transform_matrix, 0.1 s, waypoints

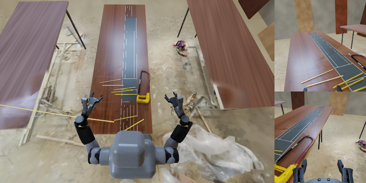R 470 -321 218, 94 27 -23, 27 -96 -1, 70. L 469 324 214, 93 -25 -27, -27 -96 -2, 70. Camera 44 -15 1226, 41 -1 -91, -1 -100 1
right matrix: 0.228 0.271 0.935 0.470 0.054 -0.962 0.266 -0.321 0.972 -0.010 -0.234 0.218; gripper: 0.070
left matrix: 0.250 -0.267 0.931 0.469 -0.091 -0.963 -0.252 0.324 0.964 -0.022 -0.266 0.214; gripper: 0.070

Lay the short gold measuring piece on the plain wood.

left matrix: 0.306 -0.290 0.907 0.465 -0.113 -0.957 -0.268 0.315 0.945 -0.020 -0.326 0.207; gripper: 0.030
